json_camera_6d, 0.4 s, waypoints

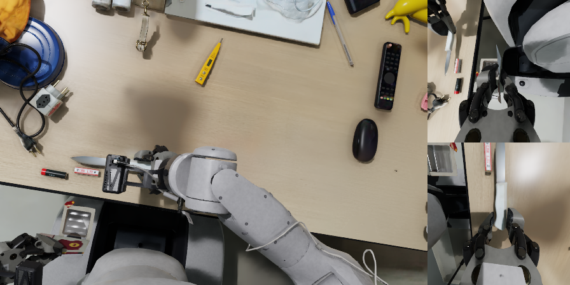R -151 53 813, -61 -3 79, 12 -99 5, 27. L -319 217 769, 69 -7 72, -13 97 22, 4. Camera 857, 17 2 -99
{"right": {"position": [-0.151, 0.053, 0.813], "rotation": [-0.780, -0.127, -0.612, 0.121, -0.991, 0.052], "gripper": 0.027}, "left": {"position": [-0.319, 0.217, 0.769], "rotation": [0.714, 0.250, -0.654, -0.133, 0.966, 0.223], "gripper": 0.004}}

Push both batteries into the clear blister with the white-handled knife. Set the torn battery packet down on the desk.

{"right": {"position": [-0.151, 0.053, 0.813], "rotation": [-0.782, -0.128, -0.610, 0.122, -0.991, 0.052], "gripper": 0.000}, "left": {"position": [-0.322, 0.214, 0.788], "rotation": [0.713, 0.252, -0.654, -0.131, 0.965, 0.228], "gripper": 0.002}}
